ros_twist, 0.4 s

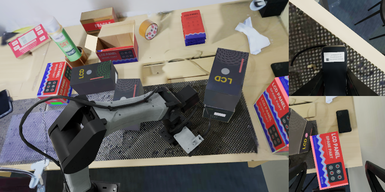R 279 -363 307, 45 -1 -89, -2 -100 1, 98. L 195 -4 25, -24 -22 -95, -70 72 1, 32. Camera 11 -10 705, 47 20 -86, 9 -98 -18

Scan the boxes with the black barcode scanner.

right_twist: {linear: {x: 0.000, y: 0.000, z: 0.000}, angular: {x: 0.00, y: 0.00, z: 0.00}}
right_gripper: {position: 0.098}
left_twist: {linear: {x: -0.002, y: 0.000, z: -0.026}, angular: {x: 0.00, y: 0.00, z: 0.00}}
left_gripper: {position: 0.000}
